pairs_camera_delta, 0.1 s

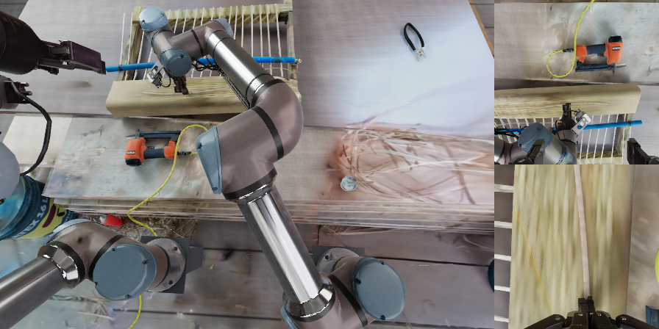R -256 -302 899, 2 34 94, 4 94 -34, 3. L -321 -186 420, 4 -17 98, -100 -3 3, 88. Camera 866, -2 -34 -94

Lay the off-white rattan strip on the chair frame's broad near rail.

R: position x=+0 y=+1 z=+4 rotation rx=+0.0 ry=+0.0 rz=+0.0 grip=-3
